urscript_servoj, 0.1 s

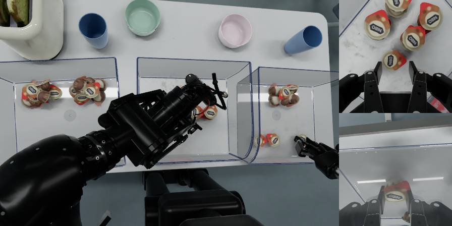R joints 43 -68 -22 105 -77 -17 -23, 243 -400 23, 50 -5 -86, 11 99 0, 33. L joints -81 16 17 -78 68 -42 9, 347 62 69, 5 -24 -97, -76 -63 12, 50. Camera 302 195 709, 7 -16 -98, -3 -99 16
servoj([0.7437, -1.1805, -0.3837, 1.8395, -1.3500, -0.2957, -0.4099]) # right
rq_move(158) # right
servoj([-1.4082, 0.2706, 0.2903, -1.3669, 1.1935, -0.7326, 0.1547]) # left
rq_move(110) # left

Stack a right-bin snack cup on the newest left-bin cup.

servoj([0.8080, -1.2467, -0.3712, 1.8934, -1.3620, -0.2016, -0.3865]) # right
rq_move(186) # right
servoj([-1.5109, 0.4295, 0.2466, -1.5490, 1.0817, -0.7672, 0.2343]) # left
rq_move(108) # left
